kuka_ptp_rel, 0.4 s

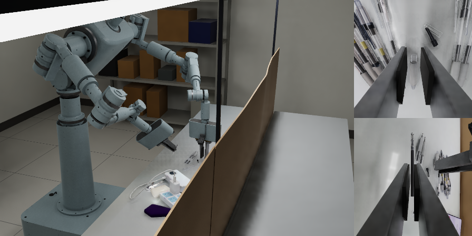R joints 14 66 -13 -110 11 47 4, 384 -41 79, 45 58 -68, 77 13 63, 4. L joints -28 99 14 -55 -81 71 31, 521 28 30, 0 0 -100, -99 14 0, 16. Camera 1001 -1676 867, -32 88 -34, 94 34 0

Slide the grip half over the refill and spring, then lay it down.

R: GRIP(0.0)
L: PTP_REL {A1 0.95, A2 0.46, A3 0.61, A4 1.38, A5 0.17, A6 -0.94, A7 0.62}
L: GRIP(14.8)
